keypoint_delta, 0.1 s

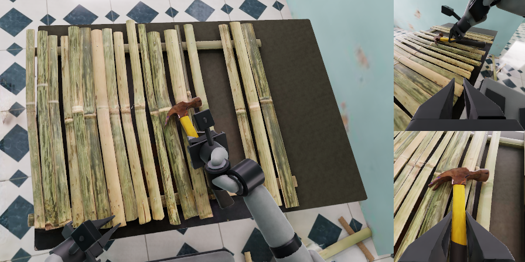R 126 823 291, -32 72 62, 90 2 45, 26. L -63 774 63, 70 39 60, 65 1 -76, 18. Camera 870, 15 92 35, 99 -16 0

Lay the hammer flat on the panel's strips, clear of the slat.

R501506501529500515483498492 L500500500504499497498499504
